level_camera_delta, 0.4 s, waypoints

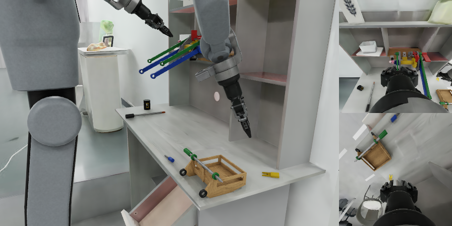R 250 289 760, 39 92 -7, 23 -2 97, 37. L 4 -12 1120, 74 59 32, 39 0 -92, 17. Camera 410, 0 28 96, 100 0 0

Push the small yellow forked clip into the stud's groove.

R534576454500512507499 L500500500500500500500
